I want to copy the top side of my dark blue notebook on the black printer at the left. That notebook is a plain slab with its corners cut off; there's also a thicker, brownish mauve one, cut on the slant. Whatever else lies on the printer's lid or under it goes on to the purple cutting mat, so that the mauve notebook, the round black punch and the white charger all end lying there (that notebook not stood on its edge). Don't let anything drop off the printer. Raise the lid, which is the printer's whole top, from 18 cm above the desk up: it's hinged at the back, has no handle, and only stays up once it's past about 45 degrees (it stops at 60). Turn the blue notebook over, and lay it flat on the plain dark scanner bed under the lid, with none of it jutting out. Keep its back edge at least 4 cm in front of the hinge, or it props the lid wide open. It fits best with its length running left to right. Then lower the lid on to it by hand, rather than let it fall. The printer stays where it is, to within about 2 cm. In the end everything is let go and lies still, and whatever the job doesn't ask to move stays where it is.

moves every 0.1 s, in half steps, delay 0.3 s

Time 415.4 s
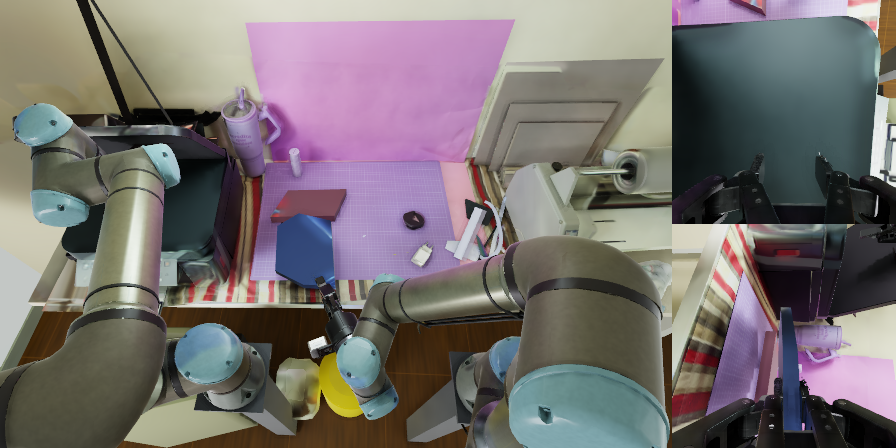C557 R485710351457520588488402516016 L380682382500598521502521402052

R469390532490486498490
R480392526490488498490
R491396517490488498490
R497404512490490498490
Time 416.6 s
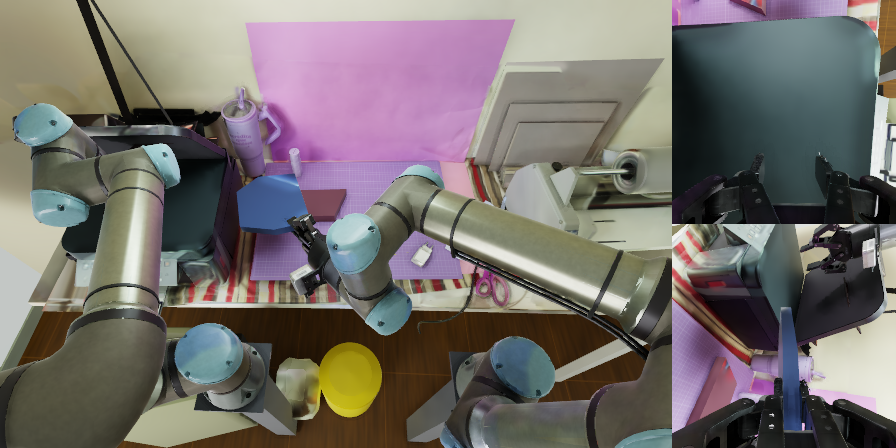C557 R476667360443534575479406527016 L380682382500598521502521402052

hold
R500500500487502493490 L496492495503498503500
R500502500473502486490 L491484492505496506500
R500502500462504484490 L487478490506496508500
R500506500462508487490 L488478492506496508500
R500504500461512493490 L487478490505496509500
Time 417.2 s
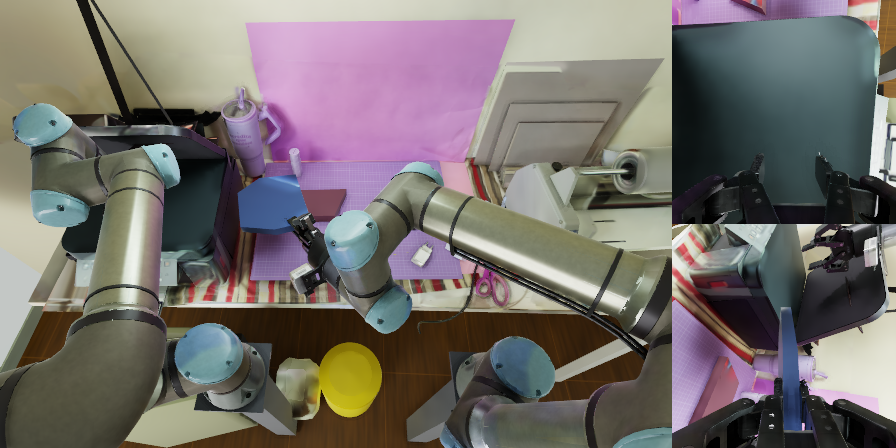C557 R477667360445542572475409534016 L379681382498597522503522403052

R500506500461514496490 L487476490505496509500
R503504500462518500490 L487478490506496508500
R501504502463520499490 L488478489505496506500
R500504500466522502490 L487478490506496508500
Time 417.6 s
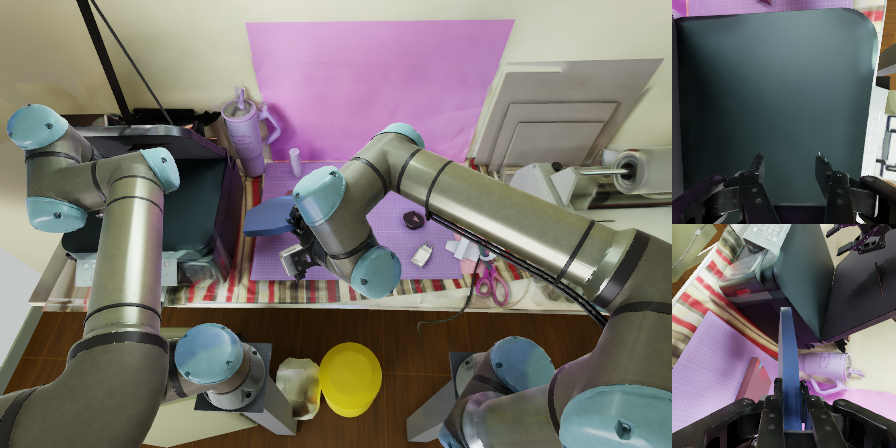C557 R477668359453562562473422557016 L377676380492596525504526403052

R500504500466524502490 L486478488505496509500
R502504499467526503490 L487476490506496508500
R501502502467528503490 L487478490506496508500
R501504502471528505490 L487478490506496508500
